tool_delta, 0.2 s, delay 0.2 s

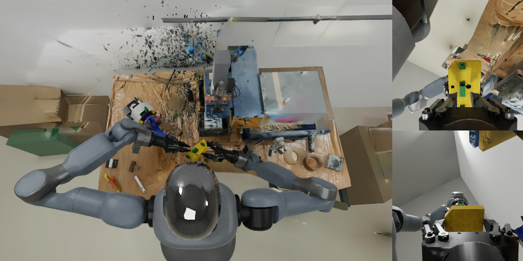R 14 1008 297, -88 -47 11, -12 44 89, 70. L -49 994 292, 88 47 -10, -13 43 89, 25. Camera 1283, -1 93 36, 100 1 0

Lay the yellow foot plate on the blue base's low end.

R500500500500500500484 L502500511500500500501
